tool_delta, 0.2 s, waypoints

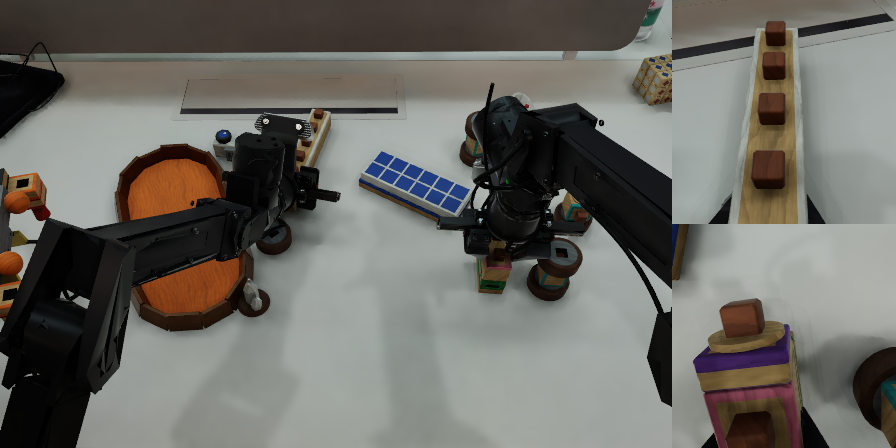R 196 648 446, 1 99 13, 100 0 -10, 31. L -70 677 621, 23 49 84, 96 -1 -27, 31. Camera 698, -1 79 61, 100 2 0

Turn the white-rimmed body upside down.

R500500500500500500491 L500500500500500500487
